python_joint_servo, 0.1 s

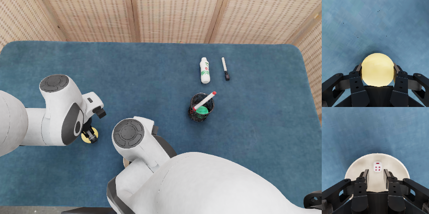R joints 49 8 -1 -153 0 161 13, 281 61 56, 0 0 -100, -18 -98 0, 29. L joints -7 8 9 -158 -3 156 5, 347 267 32, -16 0 -99, -70 -70 11, 49. Camera 173 -14 830, 36 2 -93, 8 -100 1
right.servo_j([0.862, 0.148, -0.022, -2.663, 0.003, 2.811, 0.227])
right.gripper.move(0.029)
left.servo_j([-0.127, 0.140, 0.157, -2.751, -0.048, 2.726, 0.081])
left.gripper.move(0.049)

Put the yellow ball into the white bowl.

right.servo_j([0.859, 0.006, -0.028, -2.679, -0.006, 2.682, 0.225])
right.gripper.move(0.032)
left.gripper.move(0.009)
